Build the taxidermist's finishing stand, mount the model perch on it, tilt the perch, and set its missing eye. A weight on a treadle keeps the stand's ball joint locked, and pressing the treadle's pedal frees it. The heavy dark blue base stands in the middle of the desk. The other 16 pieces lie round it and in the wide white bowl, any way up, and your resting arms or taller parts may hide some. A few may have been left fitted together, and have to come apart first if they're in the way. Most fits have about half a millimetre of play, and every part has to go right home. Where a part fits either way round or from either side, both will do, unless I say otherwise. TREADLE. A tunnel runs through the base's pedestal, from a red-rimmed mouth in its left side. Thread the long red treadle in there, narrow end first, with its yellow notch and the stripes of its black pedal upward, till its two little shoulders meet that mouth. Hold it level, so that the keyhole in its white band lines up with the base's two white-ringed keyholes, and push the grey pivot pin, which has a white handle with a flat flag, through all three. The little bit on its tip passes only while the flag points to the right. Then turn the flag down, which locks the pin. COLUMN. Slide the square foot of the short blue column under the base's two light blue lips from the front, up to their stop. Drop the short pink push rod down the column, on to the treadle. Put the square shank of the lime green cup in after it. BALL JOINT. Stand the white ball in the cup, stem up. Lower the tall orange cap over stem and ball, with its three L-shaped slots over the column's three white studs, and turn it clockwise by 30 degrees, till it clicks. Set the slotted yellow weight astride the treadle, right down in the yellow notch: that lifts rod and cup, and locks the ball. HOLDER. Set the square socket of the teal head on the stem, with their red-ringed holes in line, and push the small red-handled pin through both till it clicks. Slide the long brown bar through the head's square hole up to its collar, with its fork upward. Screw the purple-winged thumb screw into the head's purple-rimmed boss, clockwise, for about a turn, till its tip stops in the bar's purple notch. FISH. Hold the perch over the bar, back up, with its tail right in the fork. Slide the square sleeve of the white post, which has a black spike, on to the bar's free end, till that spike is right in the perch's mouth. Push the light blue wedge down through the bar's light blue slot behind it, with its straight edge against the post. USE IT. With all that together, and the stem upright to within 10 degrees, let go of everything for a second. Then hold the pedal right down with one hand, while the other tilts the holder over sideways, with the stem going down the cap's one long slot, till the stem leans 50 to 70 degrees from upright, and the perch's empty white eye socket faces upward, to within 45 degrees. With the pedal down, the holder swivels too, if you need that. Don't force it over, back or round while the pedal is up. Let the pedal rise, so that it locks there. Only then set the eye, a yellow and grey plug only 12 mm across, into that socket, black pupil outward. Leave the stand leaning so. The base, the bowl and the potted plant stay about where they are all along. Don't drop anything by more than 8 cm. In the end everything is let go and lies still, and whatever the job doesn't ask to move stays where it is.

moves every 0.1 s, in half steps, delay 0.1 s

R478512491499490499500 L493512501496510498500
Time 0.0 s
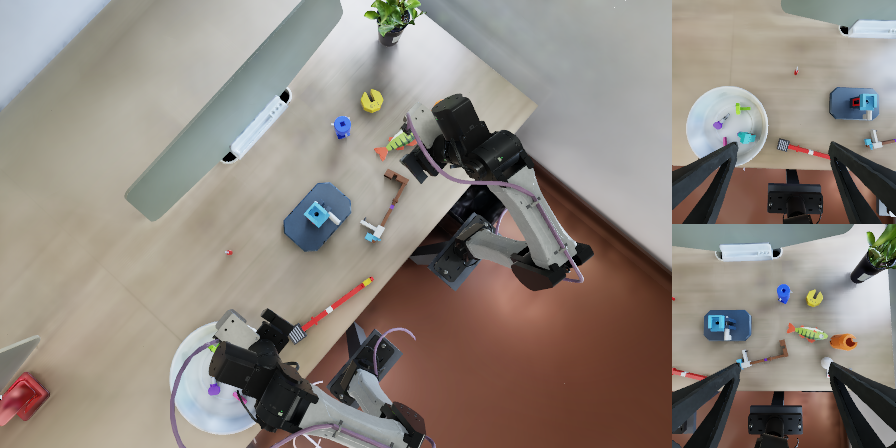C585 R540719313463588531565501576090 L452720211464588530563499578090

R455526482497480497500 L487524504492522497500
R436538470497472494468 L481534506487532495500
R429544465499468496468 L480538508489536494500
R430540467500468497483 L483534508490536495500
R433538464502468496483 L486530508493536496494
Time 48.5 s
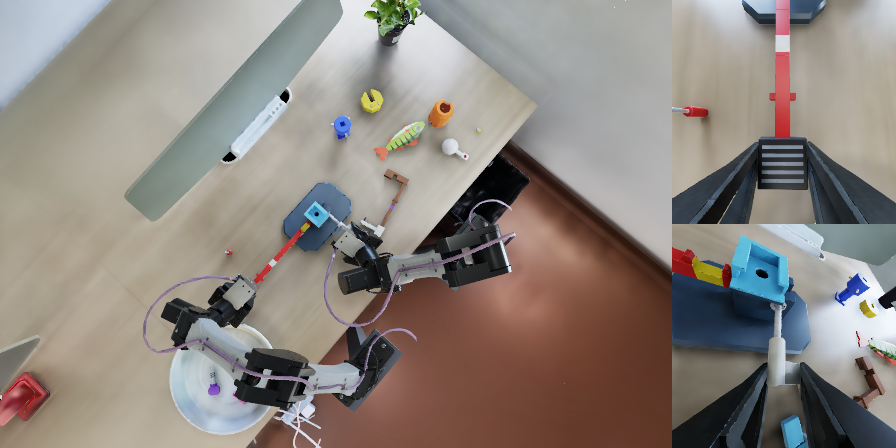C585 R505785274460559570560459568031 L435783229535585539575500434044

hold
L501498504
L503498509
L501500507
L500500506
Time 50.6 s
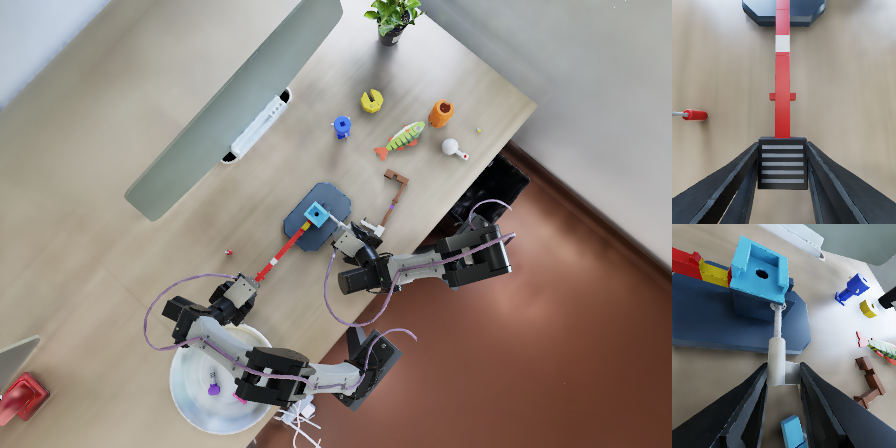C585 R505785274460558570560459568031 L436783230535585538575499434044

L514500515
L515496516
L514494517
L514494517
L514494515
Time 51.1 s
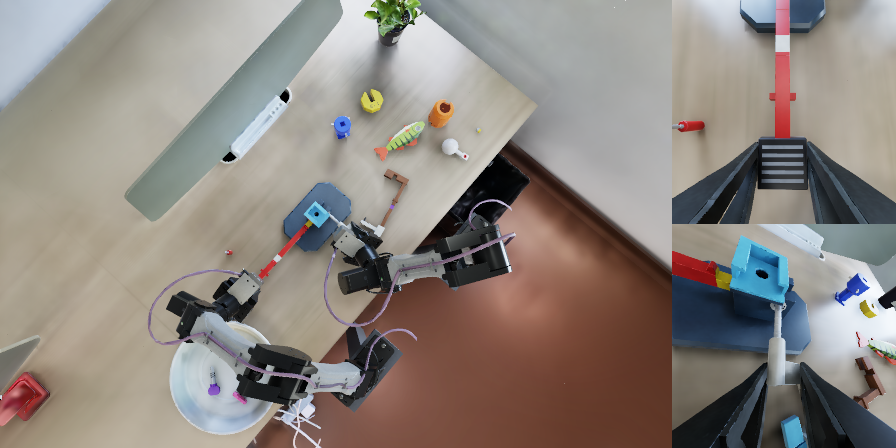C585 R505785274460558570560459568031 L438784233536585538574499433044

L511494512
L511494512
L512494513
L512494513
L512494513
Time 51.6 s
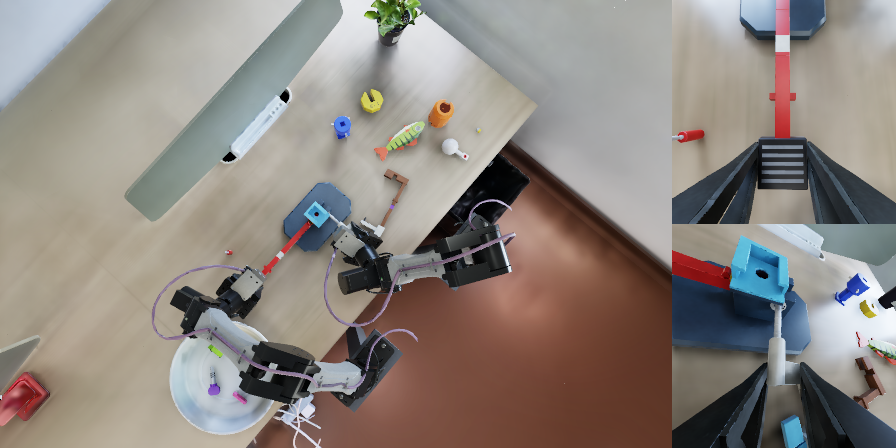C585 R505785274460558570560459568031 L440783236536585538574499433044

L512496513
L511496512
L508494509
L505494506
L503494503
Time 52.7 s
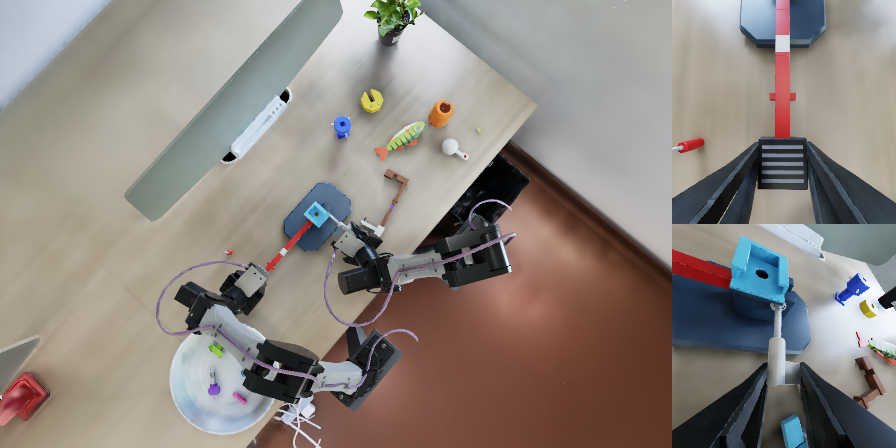C585 R505785274460558570560459568031 L442783237535585538575499434044

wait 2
L505498509
L509498513
L524498529
L535500541
L541500549
L542502551501500499490
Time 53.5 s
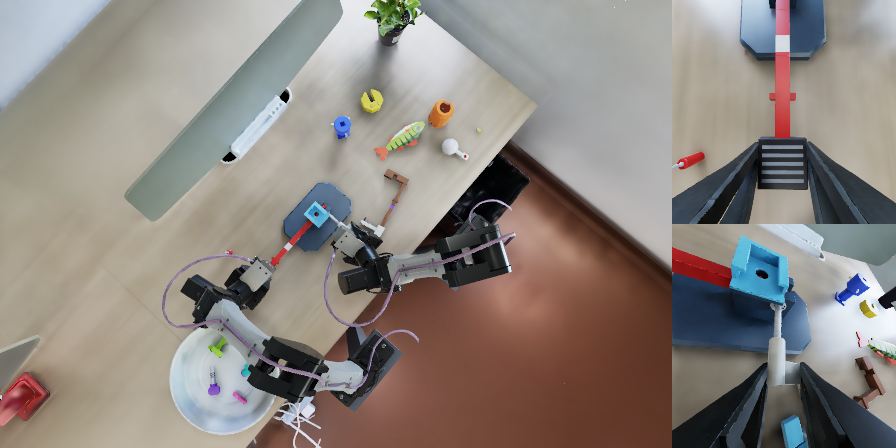C585 R505785274460558570560459568031 L446783242535585539575500433044

L541502549
L544500550
L545500551
L544498552
L545500554
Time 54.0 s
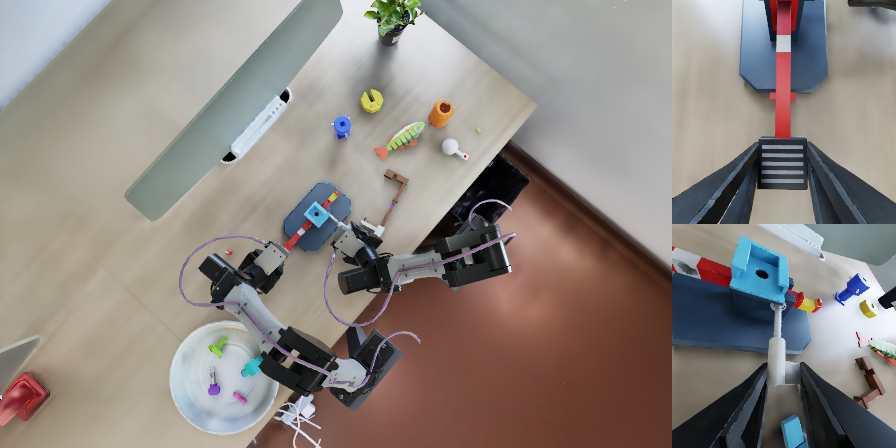C585 R505785274460558570560459568031 L456782253535585539575499434044

L544500552
L531502539
L528500536
L526500533
L527500535504504502490
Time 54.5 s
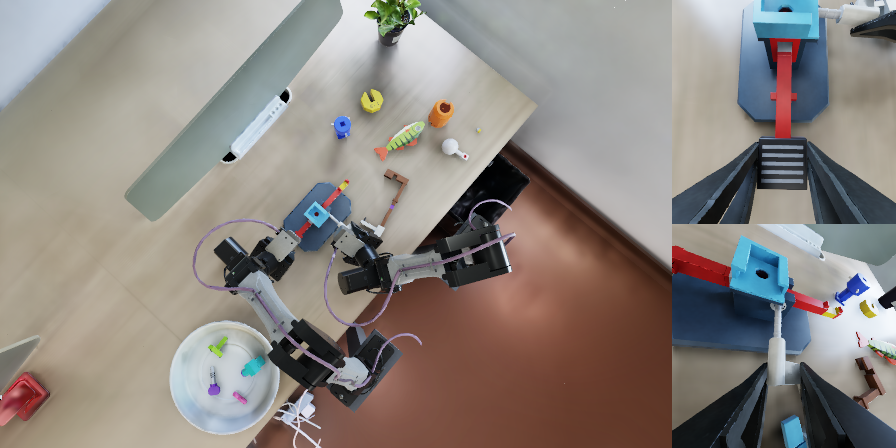C585 R505785274460558570560459568031 L462782260535585538576498435044

L522500529506504503490
L519500526506504503490
L516500523504504502490
L515500522
L515502522
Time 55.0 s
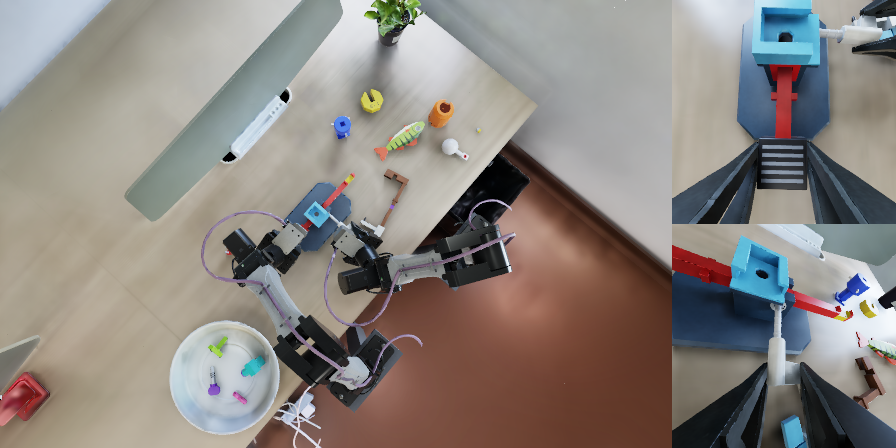C585 R505785274460558570560459568031 L466782264535585539576499435044

L513502520
L513502520
L511502517
L507502513
L504502510
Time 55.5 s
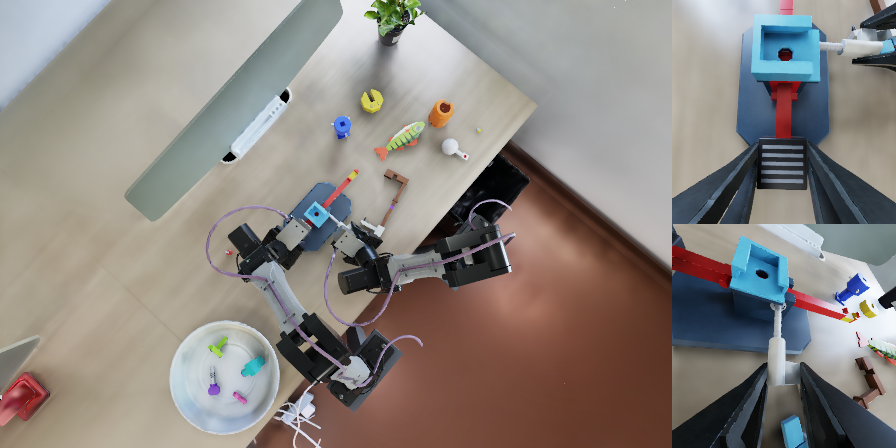C585 R505785274460558570560459568031 L468782267535585539576499435044

L501502507
L501504507
L500502506
L500502506
L500502506
L500502506
L501502504
L500502506
L501502504
L501502504
L501502504
L500502503
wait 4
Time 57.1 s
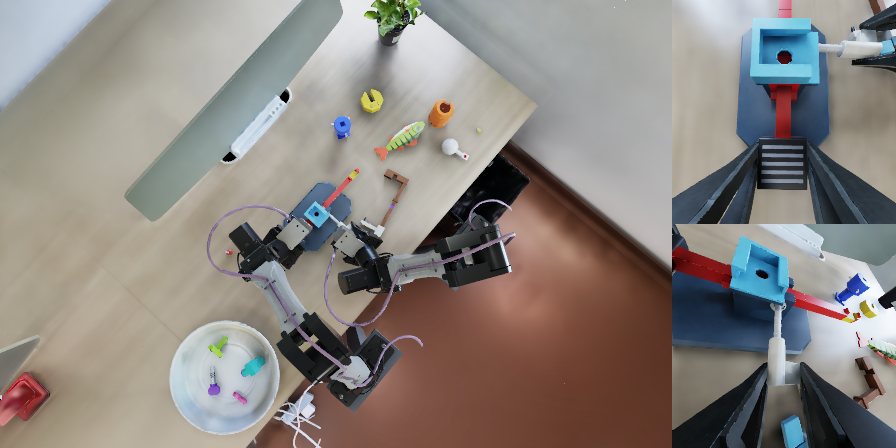C585 R505785274460558570560459568031 L468782267535585539575499434044

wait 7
L503502503499498501490
L504500504497496500490
L503500503
L503500503
L503500503
L503500503
L503500503
hold
hold
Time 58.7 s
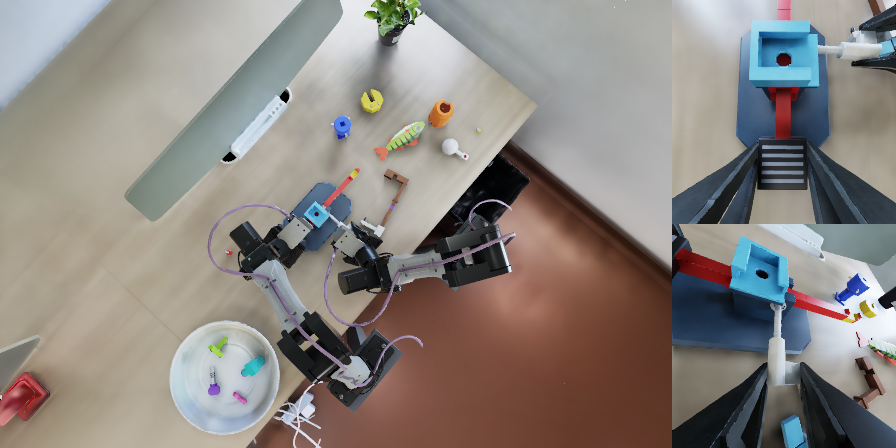C585 R505785274460558570560459568031 L469782268535585538575499434044

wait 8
L497500497
hold
hold
hold
R497498503499500496506
R494494505497500491500
R490492507496500490500
R486492508495500494500 L497500497
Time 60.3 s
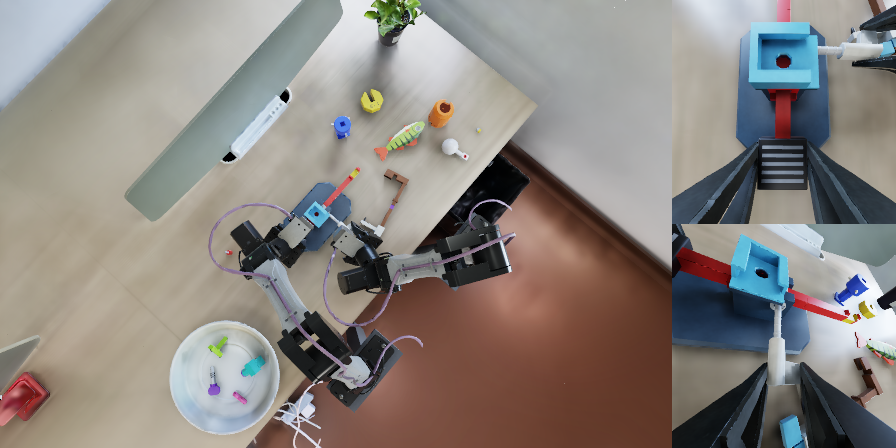C585 R505784274461559571559458568030 L469782268535585538575499434044

R484496509 L497500497
R487498507
R484498509 L497500497
R481498509 L497500497
R481498509 L497500497
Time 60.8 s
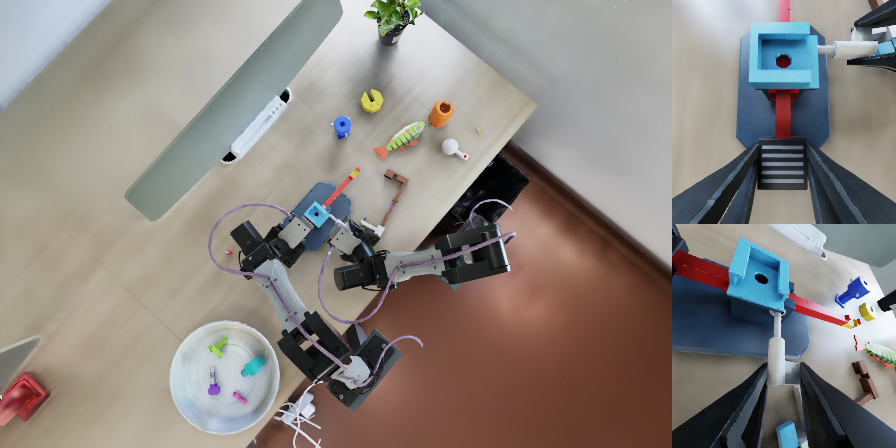C585 R504784275462561570558456569030 L469782268535585538575499434044

R478496512 L497500497
R473496515
R473496515497502506500
R467494517497502508500
R461492520498504510500
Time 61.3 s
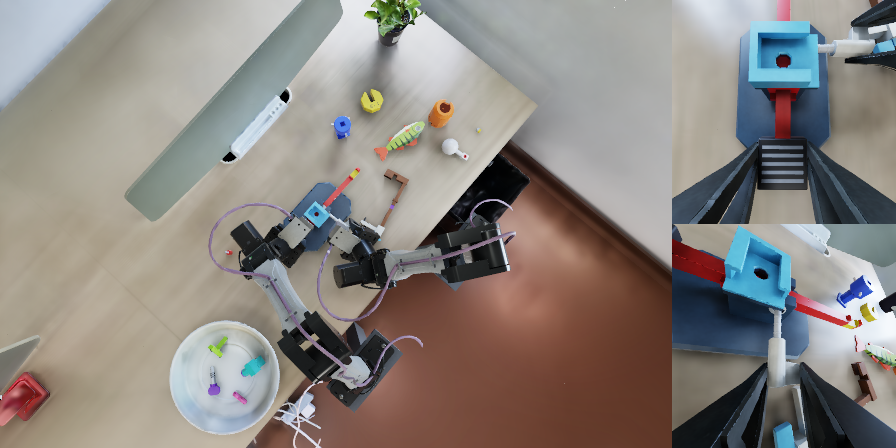C585 R504785276464563569555455570030 L469782268535586538575499434044

R500500500500500500500
hold
hold
hold
L499500499499496499509
hold
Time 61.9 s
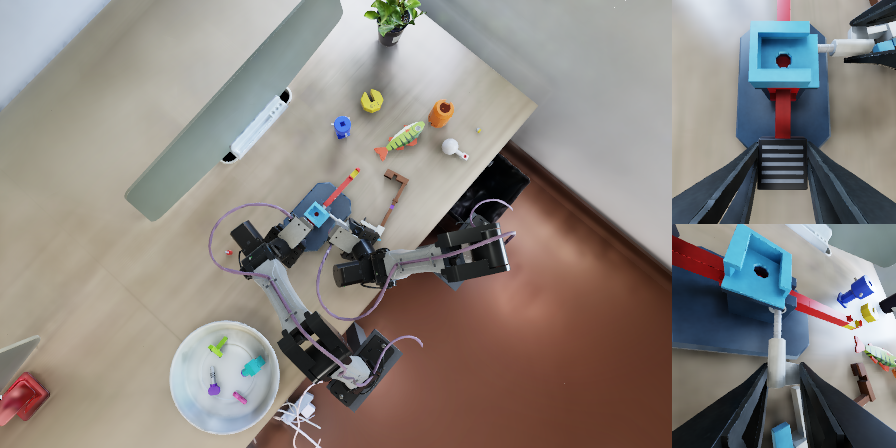C585 R504785276464563569554454571030 L469782268535586538575499434044

hold
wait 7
R499498499499504496490
R497496497496508493490
R496494493495510489490
R495494491495512486490
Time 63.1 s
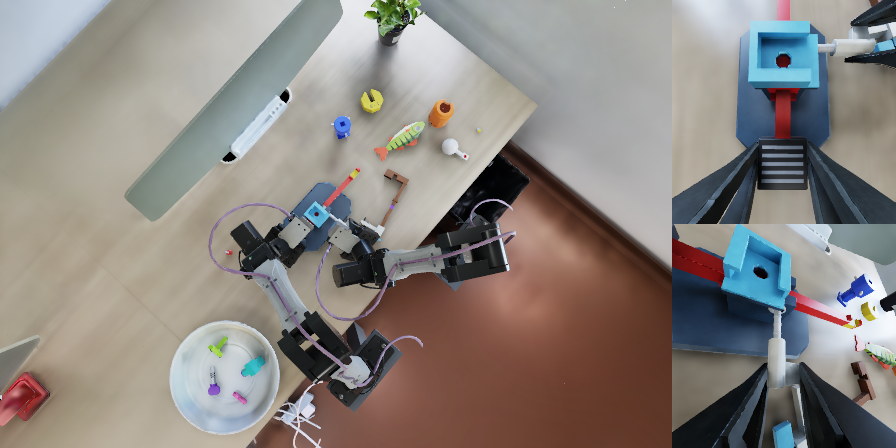C585 R504784276466564569555455570029 L469782268535586538575499434044

R496496493496510490490
R497498494497506494490
R497500497
hold
hold
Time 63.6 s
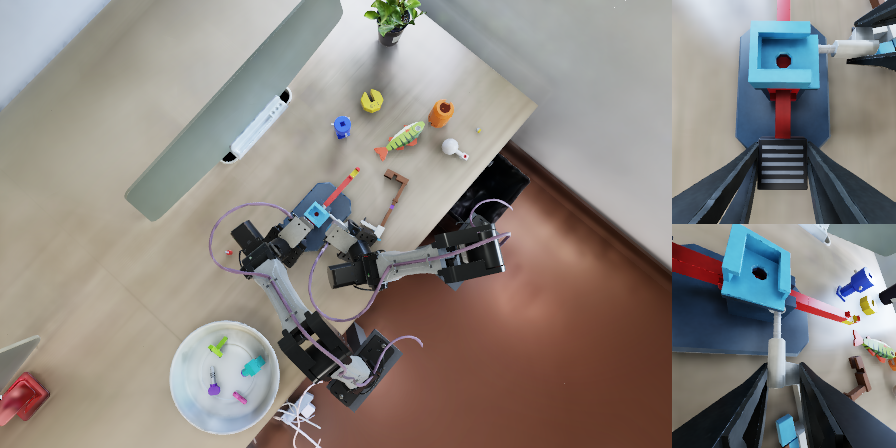C585 R504784275471567569557454569029 L469782268535586538575499434044

hold
hold
hold
hold
hold
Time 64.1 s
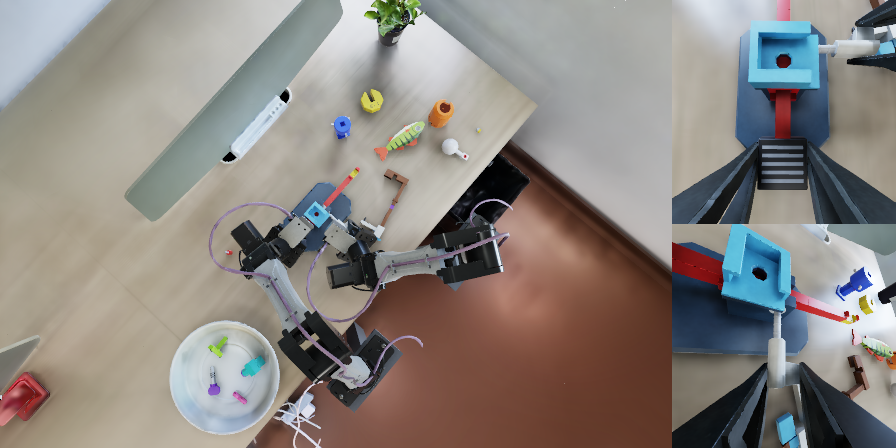C585 R504784275472567569557454568029 L469782268535586538575499434044

hold
hold
R500502500500500500517
R500502500500500500517
R500502500500500500513
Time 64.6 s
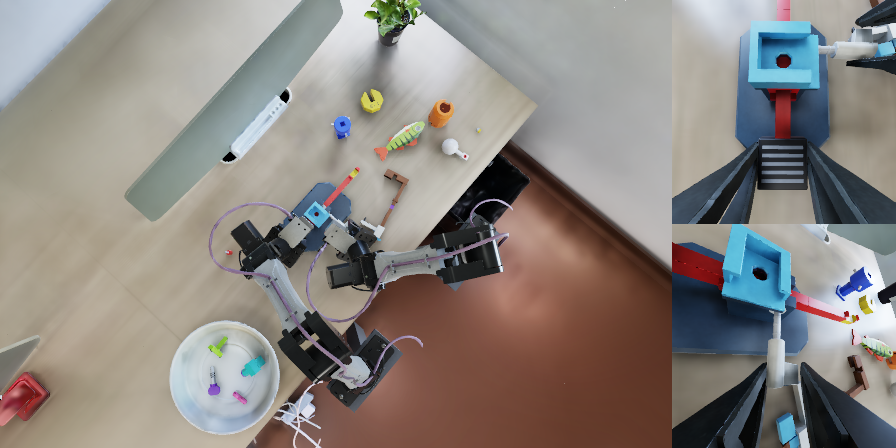C585 R503783275472567569557454568038 L469782268535586538575499434044

hold
R503504500
R503504500
R503502500494498508500
R501502499488498519500
R504502499482496528500
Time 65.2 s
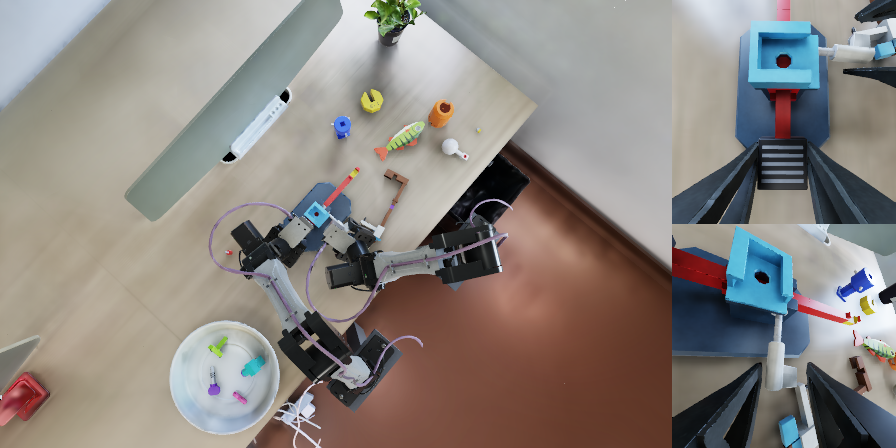C585 R503784275471567569558455568045 L469782268535586538575499434044

R499494499476496533500
R487490495472494537500
R482490489472494540500
R483494488472492540500
R482494487472490540500
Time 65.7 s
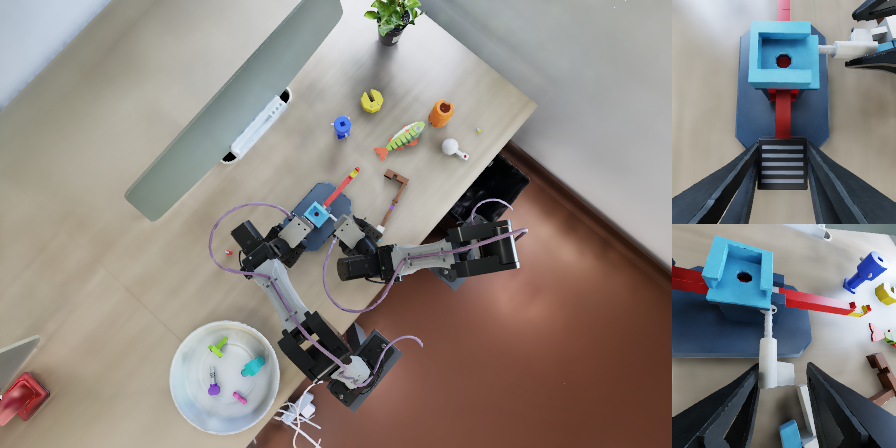C585 R505785276458567561565476572045 L469782268535586538575498434044

R483490488476492530500
R482488487484492521500
R483488488490492512500
R489492488491492508500
R495494491493494507500
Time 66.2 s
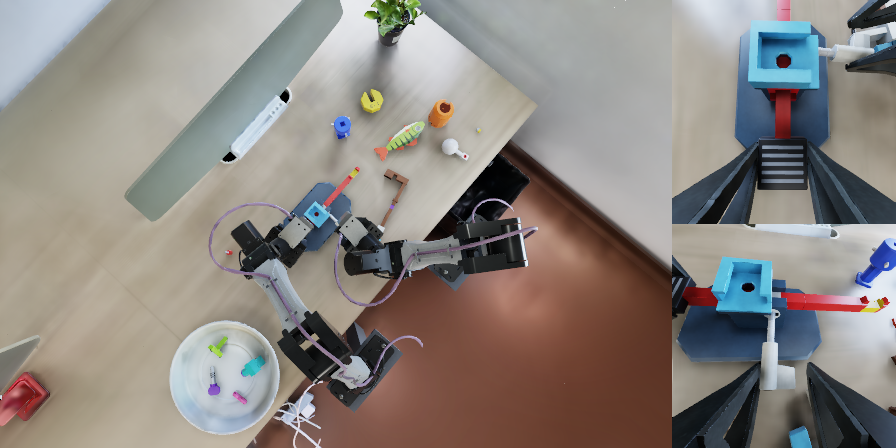C585 R503785276450566556567488574045 L469782268535586538576498434044

R496494493494494505500
R497496494496494504500
R499498496
hold
hold
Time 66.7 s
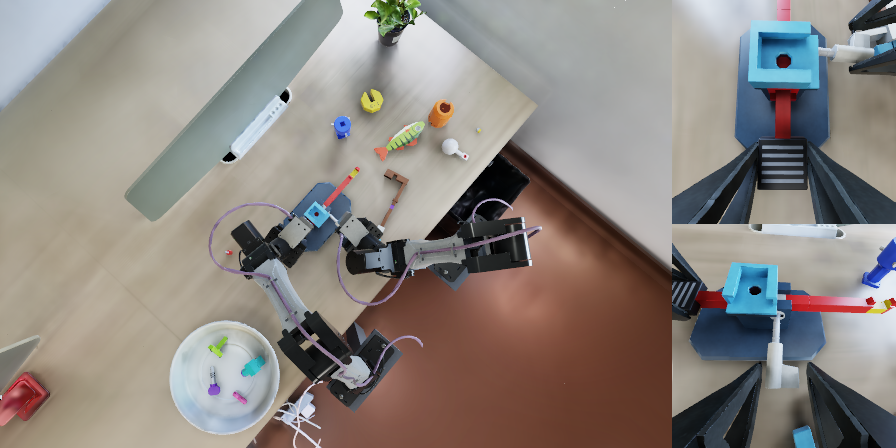C585 R503784275447566553565492576045 L469782268535586538576498434044

hold
hold
hold
R501500501500502500460
R501500501500502500460
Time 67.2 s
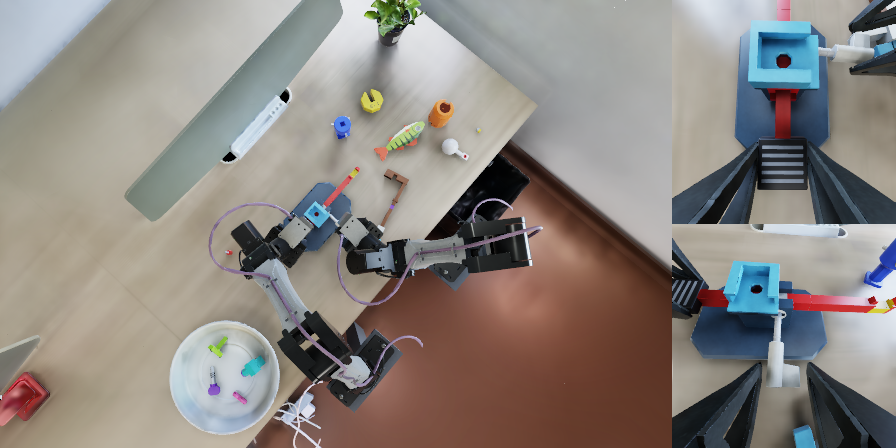C585 R503784275446566552564492576038 L469782268535586538576498434044

R500500500500502500469
R500500500500502500469
R500498500501500499469
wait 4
R499496501499500496490 L499500499
R500496503497500491490 L497500497
R500494503496498490490
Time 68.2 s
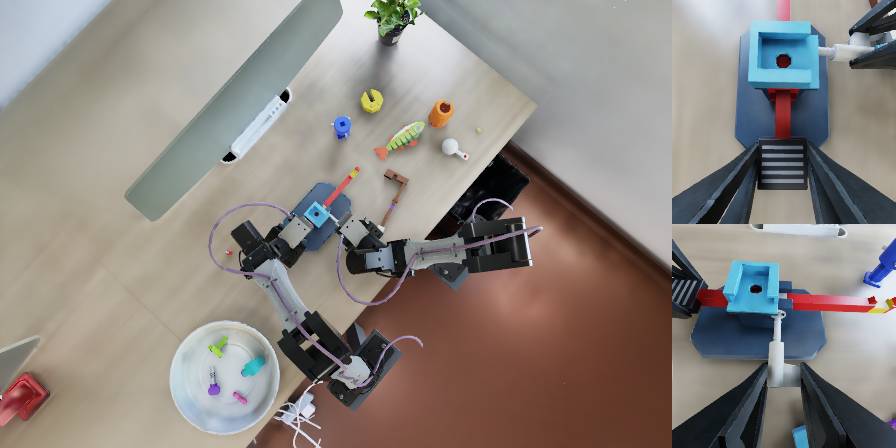C585 R503784275447567552564492576031 L469783268535586538576498434044

R500494503495498489490
R500496503495498491490
R499498501496498496490
hold
hold
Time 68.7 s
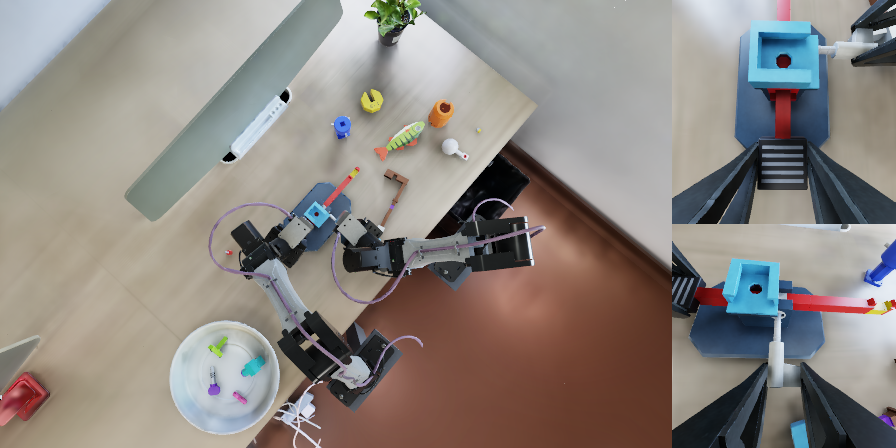C585 R503783275450571550564490576031 L469783268535586538576498434044

hold
R494498505
R491496508
R490496510501500501490
R484496512
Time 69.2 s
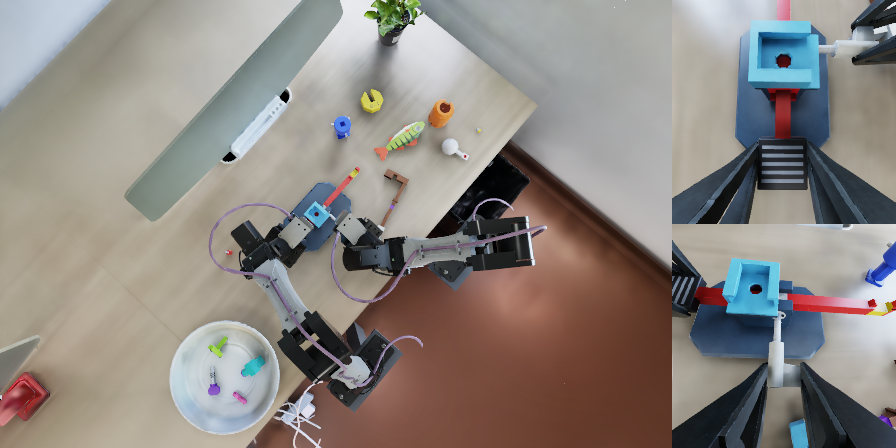C585 R503783275451572549563490577031 L469783268535586538575499434044

R481496515
R478496518
R475496520501504504490
R472498520503504506490
R474498519503504506490
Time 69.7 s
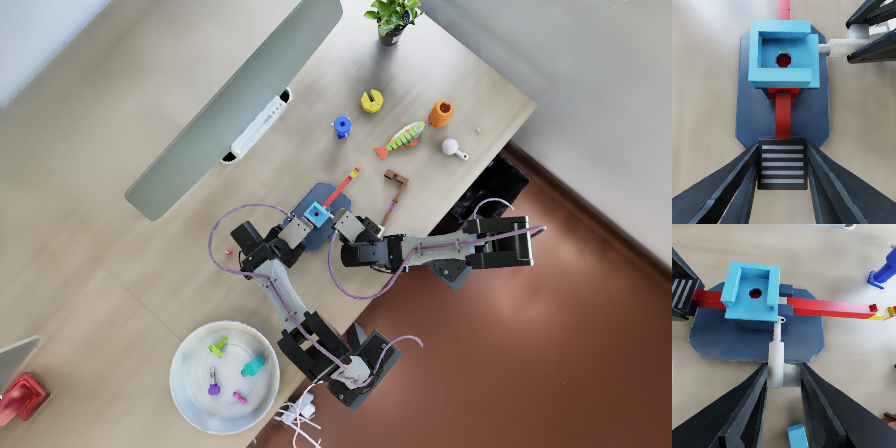C585 R502783276451573548562490578031 L469783268535585538575499434044

R475498520503504506490
R474498522503504506490
R475498520504504507490
R475498520504504507490
R472496523504504507490
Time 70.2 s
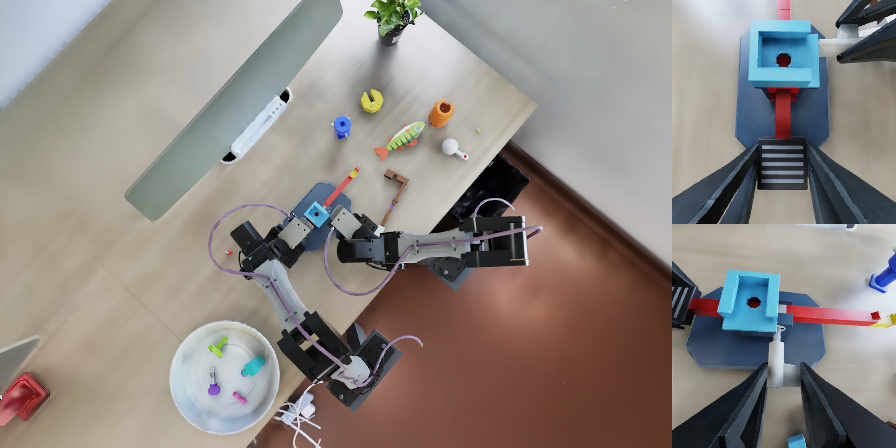C585 R500783278451573548562490578031 L469783268535585538575499434044

R467494526504504507490
R467494526504506510490
R500500500500500500490
R500500500
R504500499
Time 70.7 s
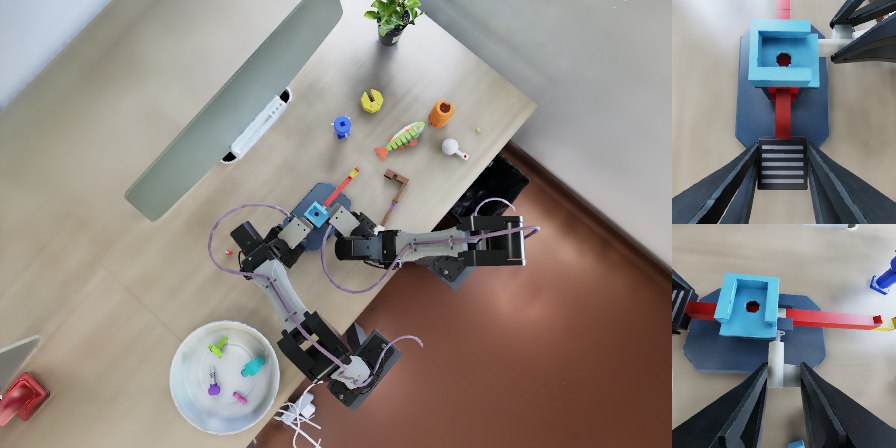C585 R499783279452573548562490578031 L469783268535585538575499434044

R504500499
R499496499503504503490
R494494500503506509490
R493492501504506507490
R491492508504508507490
R488492514504508507490
R485492516504508507490
R481492515504506507490
R480492516504506507490
R480492516504506507490
R481492515504506507490
R483492514504506507490
R484492512505506509490
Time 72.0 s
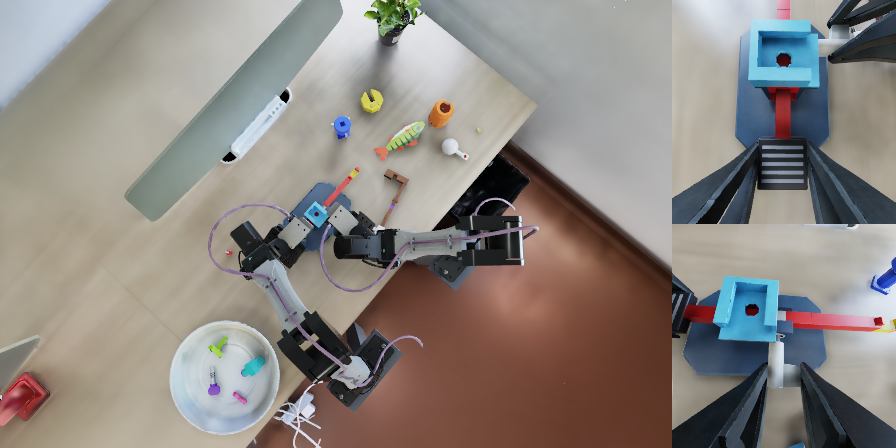C585 R498783279452574548563490577031 L469783268535585538575499434044

R484492512505504509490
R484492512504504507490
R485492511504504507490
R487492509504504507490
R487492509504504507490
R487490509505506506507
R488486508505508506500
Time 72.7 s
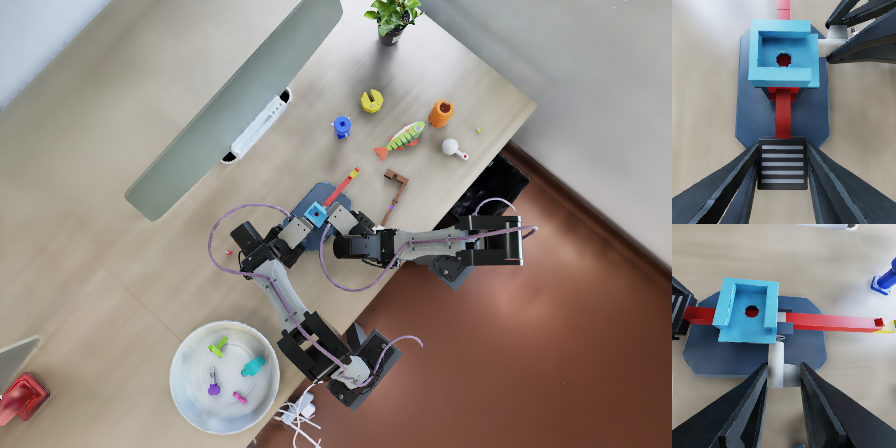C585 R498783280452573548563491577031 L469783268535585538575499434044

R487488509506506503500
R490488510504506504500
R491490508504504504500
R493490507
R494490505
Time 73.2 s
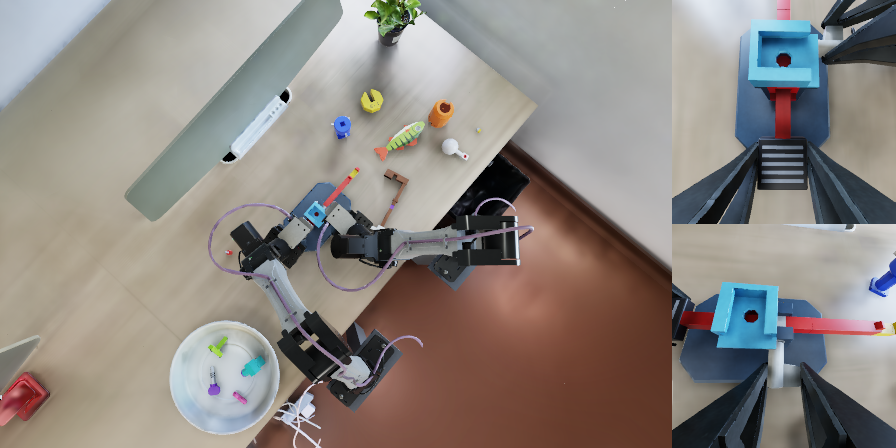C585 R497783280453573549564489576031 L469783268535585538575498434044

R494492505
R494492505
R496492504
R496492504
R496492504
R496492504
R496492504
R496492504
R496492504
R499496501494502508500
R501502499485500514500
R503502497484500515500
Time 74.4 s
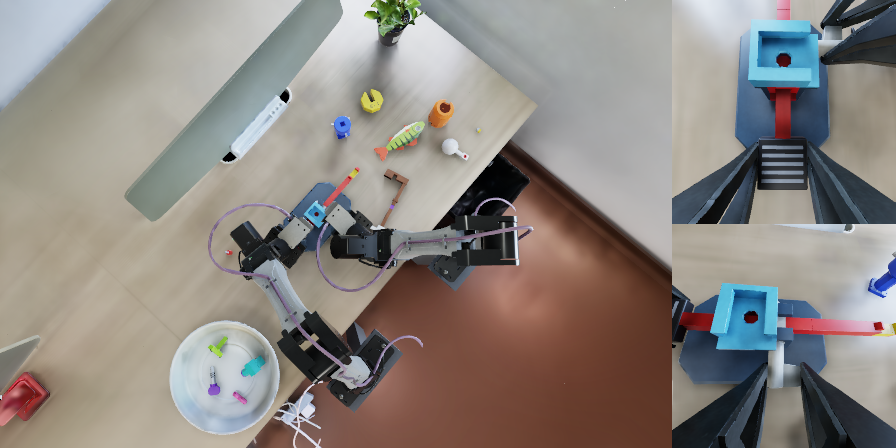C585 R497783280453573550564489576031 L469783268535585538575498434044

R503502497475498520500
R503502497468498524500
R502502496464498528500
R502502496462498530500
R502502496471498522500
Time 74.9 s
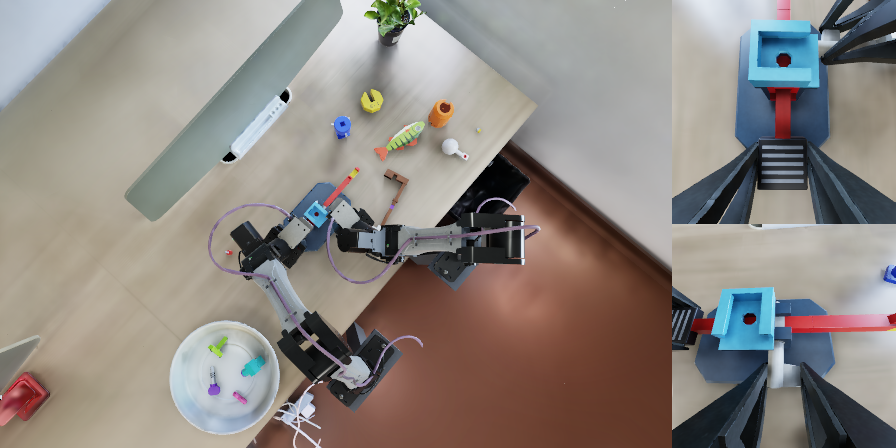C585 R496784280443572540564508576031 L469783268535585538575498434044

R502500496478498515500
R503500497486498508500
R503500497489498505500
R503500497489498505500
R503500497489498505500
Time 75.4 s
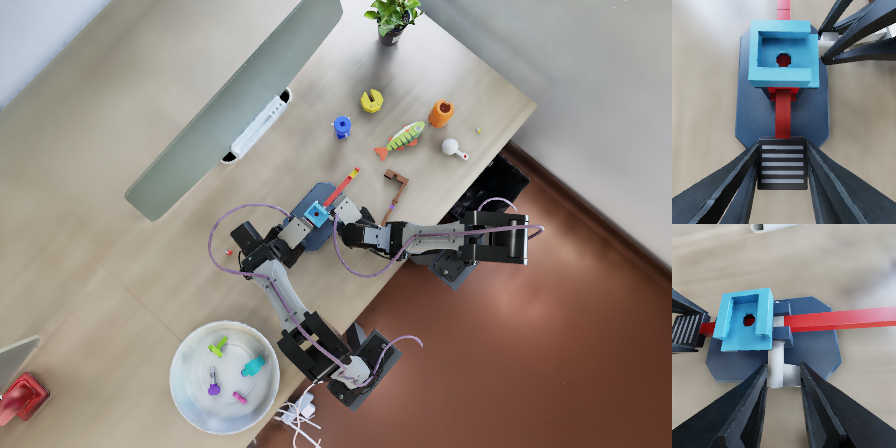C585 R496784280440571537564515575031 L469783268535585538575498434044

R503500497490498504500
R503500497490496504500
R503500497490496504514 L499498501500500500514
R503500497490496504512 L499500501500500500511
R504504493490494501507 L500500500500502500506
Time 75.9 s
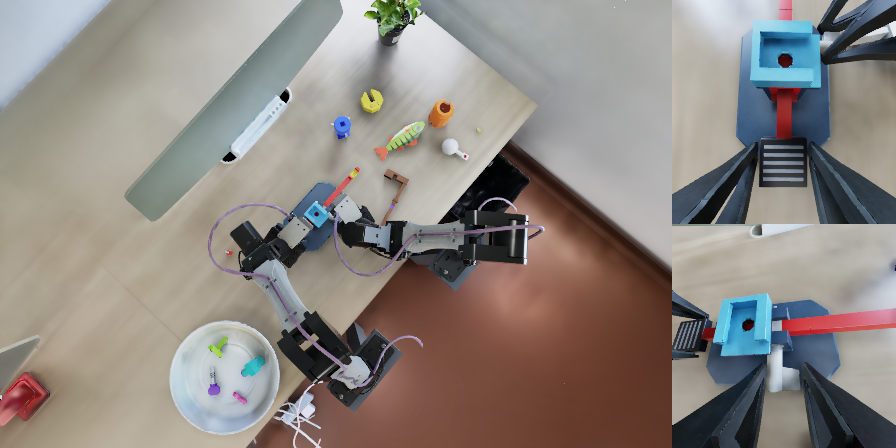C585 R496782283439569539566517573043 L469782268535585539576499435056

R509514478489490497500
R509514478490490495500
R508514479490490495500
R508518479492490494500
R511520482493492493500 L503502497
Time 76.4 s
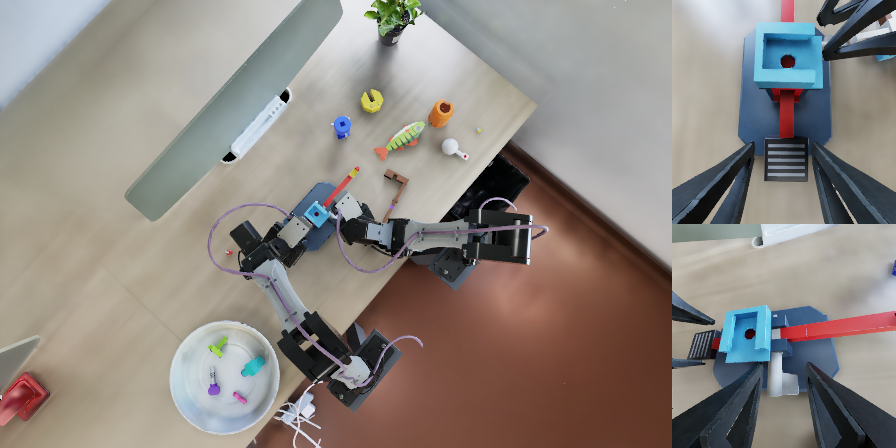C585 R495781282437569536565520573043 L468782268534585539576499435056

R510518488496494493500 L503502497
R507512493499496493500 L503502497
R506508497
R506508497 L503502497
R504506499
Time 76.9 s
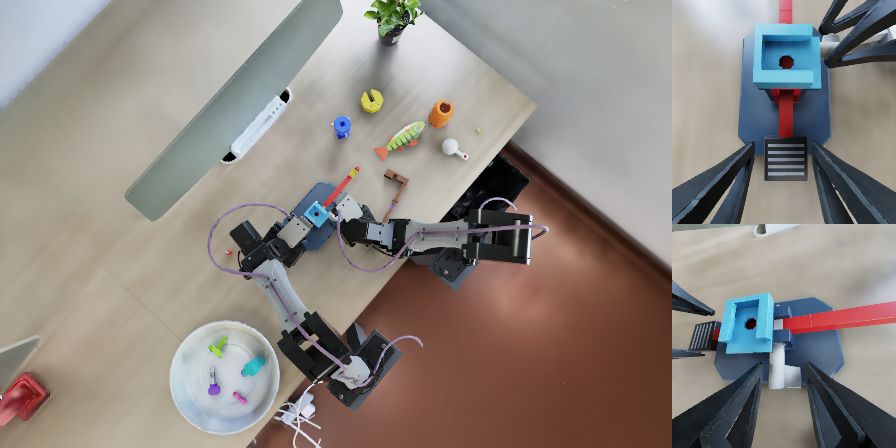C585 R496783280438571533564521574043 L469782268535585539575499434056

hold
hold
hold
hold
hold
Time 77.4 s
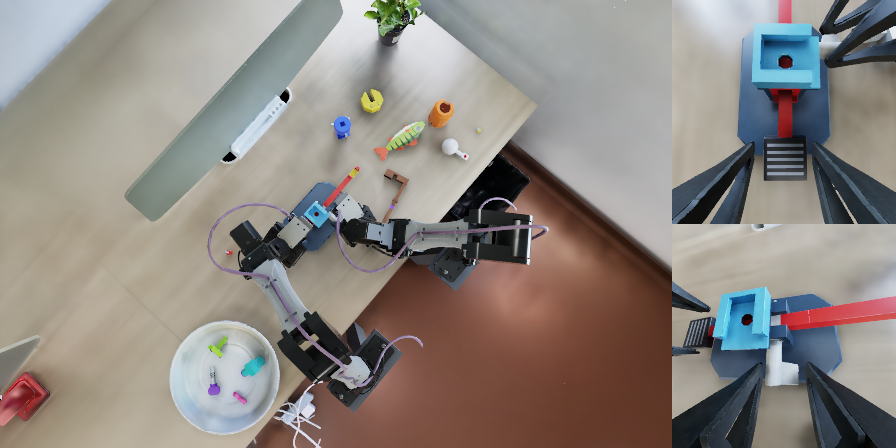C585 R497784280439572533564520575043 L469782268535585539575499434056

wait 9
R501492501 L495490494
R503486503 L491476487
R506480503 L486464483
R507472504 L479450484
R506472503 L472440485
R503476503 L475434485504500504500
R496482496 L483448488504500504500
